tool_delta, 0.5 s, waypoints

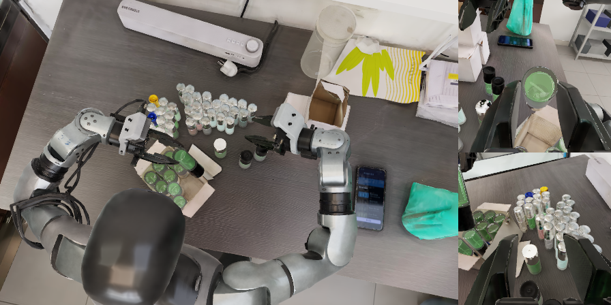R 54 762 229, -87 38 32, 40 16 90, 37. L -103 740 169, 93 23 -28, -25 -14 -96, 29. Camera 975, 0 97 23, 100 0 0

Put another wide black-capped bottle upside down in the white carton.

R406519503491429487500 L454534529496446520481
